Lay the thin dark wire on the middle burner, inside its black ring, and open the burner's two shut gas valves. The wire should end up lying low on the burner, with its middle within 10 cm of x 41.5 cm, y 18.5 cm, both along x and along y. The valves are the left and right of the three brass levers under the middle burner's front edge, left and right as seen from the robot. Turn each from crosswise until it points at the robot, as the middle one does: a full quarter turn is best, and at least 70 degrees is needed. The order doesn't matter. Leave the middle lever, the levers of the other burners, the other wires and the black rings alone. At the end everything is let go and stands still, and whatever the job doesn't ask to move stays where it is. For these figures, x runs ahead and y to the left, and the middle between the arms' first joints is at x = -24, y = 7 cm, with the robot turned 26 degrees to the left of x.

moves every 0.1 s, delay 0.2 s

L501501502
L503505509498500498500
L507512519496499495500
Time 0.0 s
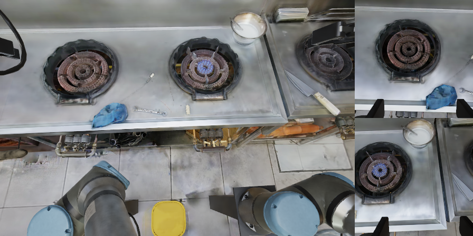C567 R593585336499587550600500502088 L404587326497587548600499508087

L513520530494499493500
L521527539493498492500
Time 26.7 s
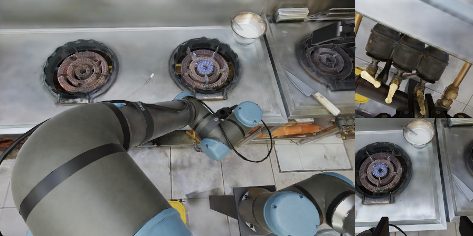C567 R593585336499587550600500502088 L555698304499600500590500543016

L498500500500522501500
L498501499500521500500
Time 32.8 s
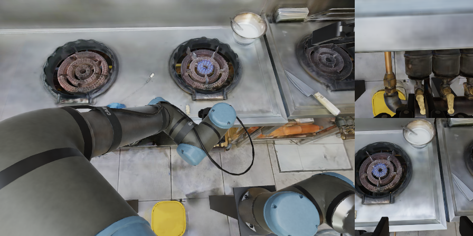C567 R593585336499587550600500502088 L536698303500600501600500499016

L498501501500522500500
L498500501500521501500
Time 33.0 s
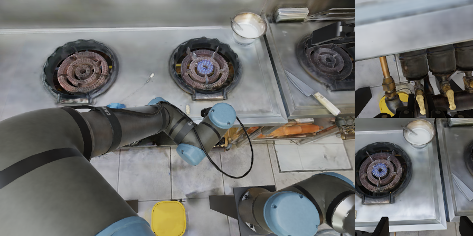C567 R593585336499587550600500502088 L536698303500600501599500484016

L499500501500517501500
L499500500500512501500
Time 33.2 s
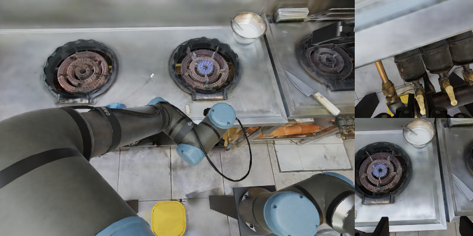C567 R593585336499587550600500502088 L536698304500600501596500471016

L500501500500507500500
L499501500500504500500
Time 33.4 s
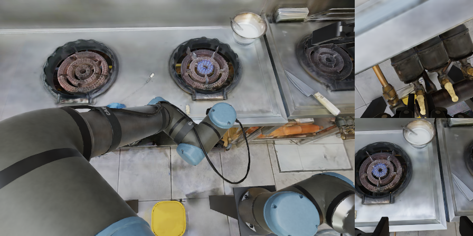C567 R593585336499587550600500502088 L535698304500600500592500461016

L500498500500498500500
L500495500500494500500
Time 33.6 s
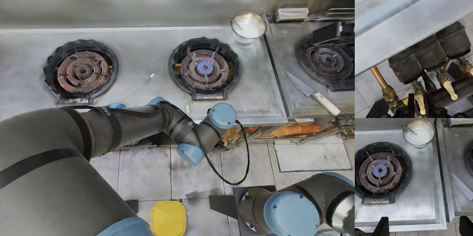C567 R593585336499587550600500502088 L535698304500600500590500457016

L500489500500489500500
L501486500500486500500
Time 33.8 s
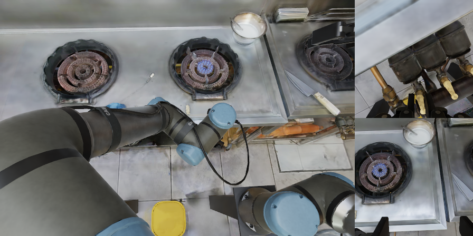C567 R593585336499587550600500502088 L535698304500600500591500458016

L501485501500490500540
L501486501500495500540
